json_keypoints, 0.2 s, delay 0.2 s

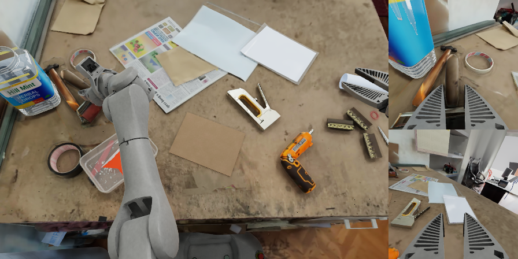R 602 -352 185, 76 49 -42, 61 -76 23, 46. L 707 432 20, 45 59 -67, 79 -61 0, 45. Camera 218 128 762, 40 -5 -92, -6 -100 3
{"right": {"points": [510.7, -410.5, 235.1, 582.2, -326.9, 176.9, 622.6, -376.8, 192.2]}, "left": {"points": [652.4, 361.6, 101.1, 732.4, 412.1, 20.4, 680.9, 451.8, 20.3]}}

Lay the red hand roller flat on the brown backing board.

{"right": {"points": [510.7, -410.6, 235.3, 581.9, -326.7, 176.8, 622.9, -377.4, 192.4]}, "left": {"points": [653.3, 365.5, 101.5, 715.0, 429.9, 20.6, 699.1, 442.1, 20.6]}}
